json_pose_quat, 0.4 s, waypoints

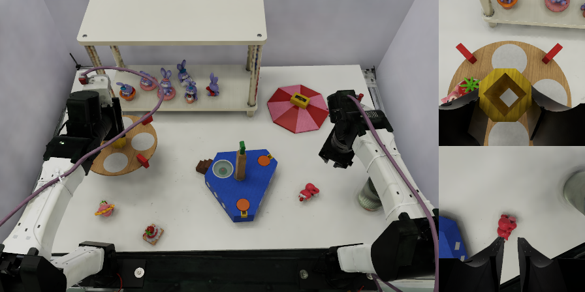R 265 -297 162, 35 -23 -91, -55 -84 0, 16. L 340 294 222, 84 6 -54, 7 -100 0, 40. Camera -178 -6 942, 53 1 -85, 1 -100 -1
{"right": {"position": [0.265, -0.297, 0.162], "rotation": [0.060, 0.936, -0.279, 0.206], "gripper": 0.016}, "left": {"position": [0.340, 0.294, 0.222], "rotation": [0.017, -0.876, -0.032, -0.482], "gripper": 0.040}}

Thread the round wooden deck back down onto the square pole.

{"right": {"position": [0.260, -0.299, 0.159], "rotation": [0.062, 0.935, -0.285, 0.204]}, "left": {"position": [0.319, 0.211, 0.318], "rotation": [-0.095, -0.850, 0.153, -0.495], "gripper": 0.020}}
